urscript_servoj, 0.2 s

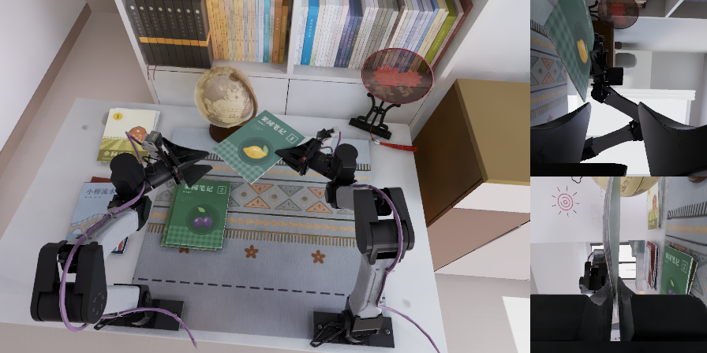R joints 8 116 56 59 -51 91, 435 -58 187, 50 87 -1, -3 1 -100, 4. L joints 2 79 34 44 51 -91, 345 137 257, 66 -75 -1, 2 1 100, 59. Camera -100 -35 966, 50 2 -87, 7 -100 2
servoj([0.1464, 2.0228, 0.9822, 1.0259, -0.8957, 1.5916]) # right
rq_move(244) # right
servoj([0.0323, 1.3735, 0.5991, 0.7634, 0.8836, -1.5841]) # left
rq_move(82) # left

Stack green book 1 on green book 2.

servoj([0.1854, 1.9708, 0.9510, 0.9662, -0.9223, 1.5602]) # right
rq_move(255) # right
servoj([0.0344, 1.3351, 0.6549, 0.5692, 0.8628, -1.4705]) # left
rq_move(80) # left
